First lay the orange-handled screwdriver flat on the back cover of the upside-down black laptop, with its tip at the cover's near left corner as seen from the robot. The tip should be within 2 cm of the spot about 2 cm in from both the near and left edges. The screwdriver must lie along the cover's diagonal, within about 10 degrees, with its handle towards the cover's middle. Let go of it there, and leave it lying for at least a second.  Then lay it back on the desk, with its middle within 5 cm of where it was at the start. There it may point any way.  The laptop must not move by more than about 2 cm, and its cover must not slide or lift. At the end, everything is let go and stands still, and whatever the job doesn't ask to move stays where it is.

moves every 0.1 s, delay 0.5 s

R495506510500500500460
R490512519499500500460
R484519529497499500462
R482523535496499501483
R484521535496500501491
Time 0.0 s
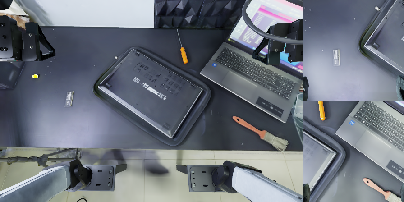C568 R571567305501588547600499498098 L433567306501589546600498502098

R485520535496501500500
R484519535496501500500
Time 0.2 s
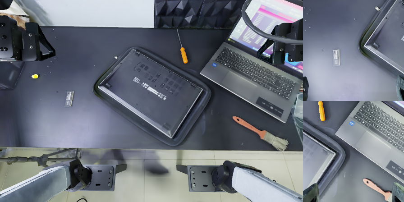C568 R570567306502588547600499499069 L433567306501589546600498502098

R482516536497501500500
R482514537498501500500
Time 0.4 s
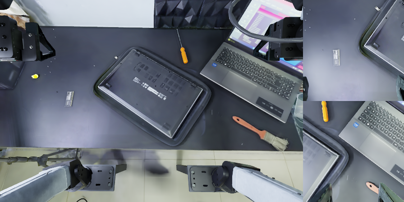C568 R567570310500589545600500501047 L433567306501589546600498502098

R482513537498500500500
R482514536497500500500
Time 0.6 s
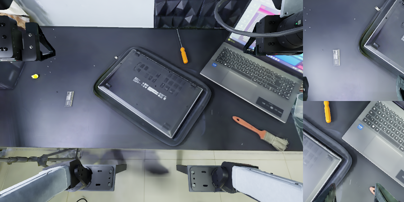C568 R564575316499591542600500502042 L433567306501589546600498502098

R482515536496500500500
R481516535496500500500
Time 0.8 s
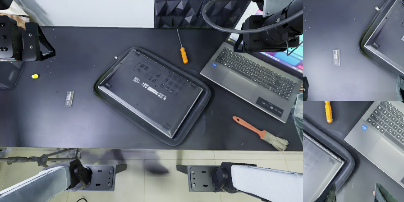C568 R562579321499592538600500503042 L433567306501589546600498502098

R481517534495499500500
R481519531494499499500
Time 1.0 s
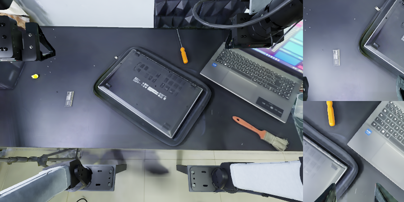C568 R559583327498593536600500504042 L433567306501589546600498502098

R481520530493499499500
R481522527492499499500
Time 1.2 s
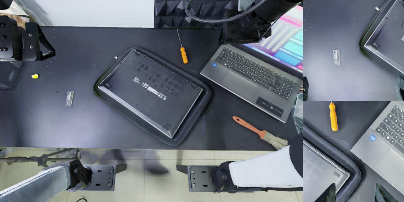C568 R556586333498594534600500505042 L433567306501589546600498502098

R483526523492499499500
R484530520491499499500
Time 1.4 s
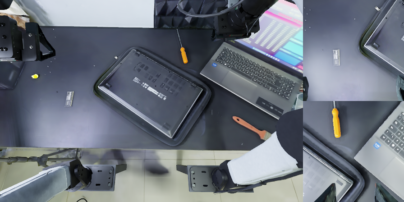C568 R553589340498595532600500506042 L433567306501589546600498502098

R485532517490499499500
R486535515490499499500
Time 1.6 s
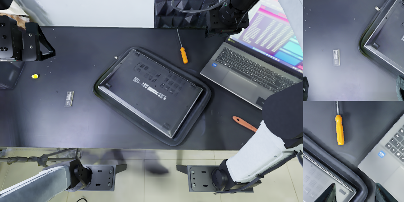C568 R550592346498595530600500507042 L433567306501589546600498502098

R488540510490498499500
R489542505489498499500
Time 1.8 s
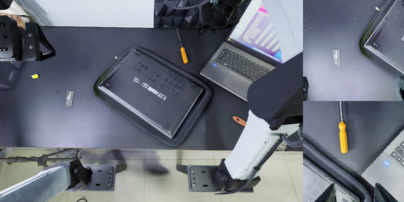C568 R547595352497596528600500508042 L433567306501589546600498502098

R491540502490498499500
R493535500492498499500
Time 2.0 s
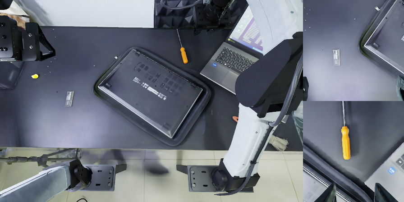C568 R544600357497597526600500509042 L433567306501589546600498502098

R494531496493498499500
R495525496495498500500
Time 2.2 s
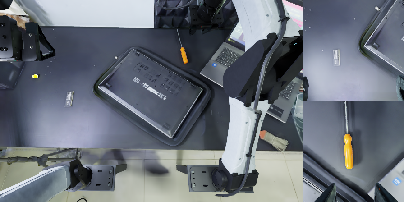C568 R542605362497597524600500509042 L433567306501589546600498502098

R495523498496498500500
R495519498497498500500
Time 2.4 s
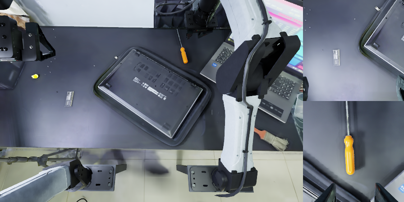C568 R541612364498598519599500510042 L433567306501589546600498502098

R495515499
R495516497497498500500
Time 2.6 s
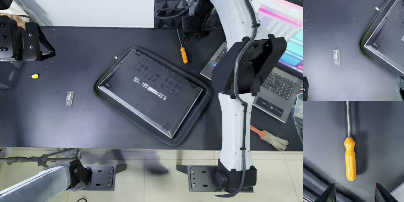C568 R541617364498599516599500510042 L433567306501589546600498502098

R495513496
R495512496
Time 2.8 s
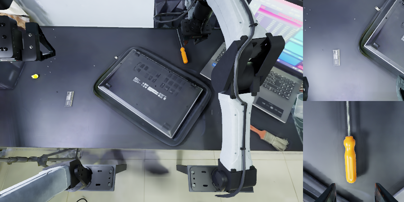C568 R541621364498599514599500510042 L433567306501589546600498502098

R496513495
R496507496
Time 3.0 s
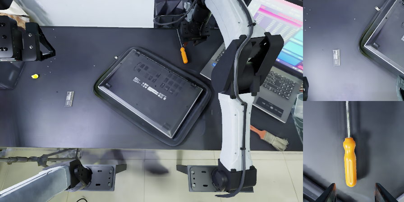C568 R541623364498599514599500510042 L433567306501589546600498502098

R495501497
R495497497
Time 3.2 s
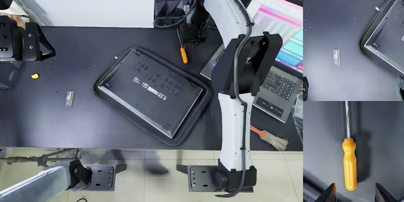C568 R541625364499599513599500510042 L433567306501589546600498502098

R496497496
R496497495
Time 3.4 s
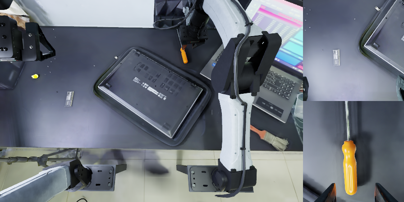C568 R541627364499599512599500511042 L433567306501589546600498502098

R496497494
R496497495
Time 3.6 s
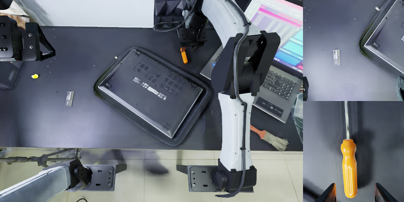C568 R541629364499599511599500511042 L433567306501589546600498502098

R498496495
R499495497
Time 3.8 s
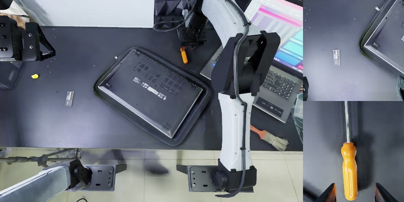C568 R540629365499599513599500511042 L433567306501589546600498502098

R501495498
R501495499
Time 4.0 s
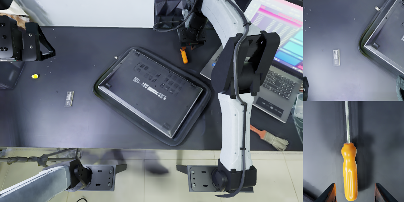C568 R540629365499599513599500511042 L433567306501589546600498502098

R501495501
R500495501
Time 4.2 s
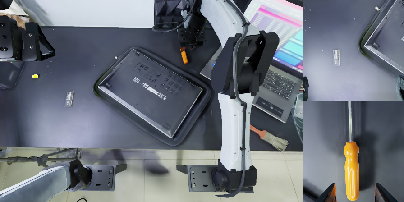C568 R540630364499599512599500512042 L433567306501589546600498502098

R501496501
R500497502
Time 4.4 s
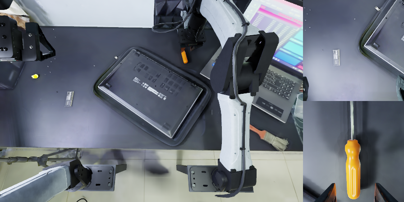C568 R539630363499599511599500512042 L433567306501589546600498502098

R500498501
hold
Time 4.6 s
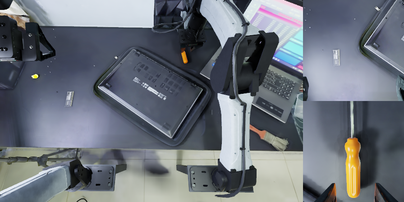C568 R540630363499599510599500512042 L433567306501589546600498502098

hold
R499509503
